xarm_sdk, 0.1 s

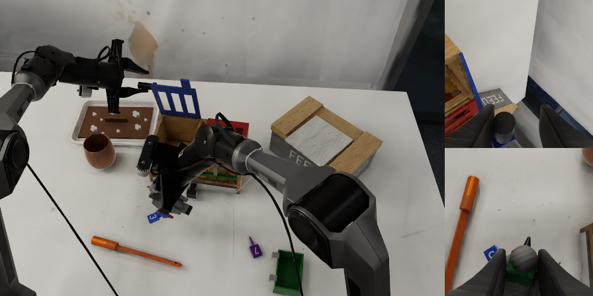R 292 108 129, 3 60 -80, 100 -6 0, 25. L 532 180 219, 51 -63 -58, 74 -1 67, 36. Camera -152 -69 821, 63 5 -77, 8 -100 0
right.set_servo_cartesian([291.6, 107.8, 129.2, -179.9, -36.6, 86.6])
right.set_gripper_position(215)
left.set_servo_cartesian([532.3, 179.7, 219.4, 130.9, 27.9, 61.1])
left.set_gripper_position(309)

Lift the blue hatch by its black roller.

right.set_servo_cartesian([301.6, 95.1, 174.9, -180.6, -37.2, 79.1])
right.set_gripper_position(0)
left.set_servo_cartesian([534.9, 176.7, 222.3, 130.1, 27.1, 61.1])
left.set_gripper_position(302)
